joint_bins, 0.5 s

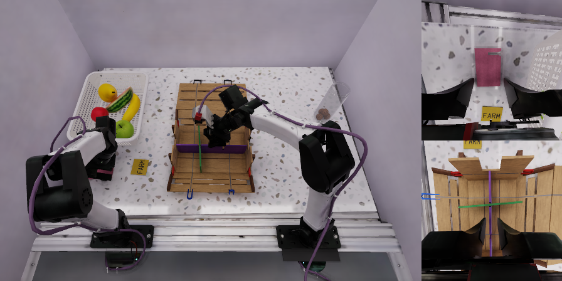R joints 35 110 81 -32 -36 -43, 314 17 93, -1 71 -71, 100 -2 -3, 29. L joints 10 89 45 -41 -34 -83, 234 408 24, -2 57 -82, 100 7 3, 76. Camera -118 14 850, 50 0 -87, 0 -100 0

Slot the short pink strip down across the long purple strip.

128 127 127 130 128 128 88 127 128 128 128 128 127 222
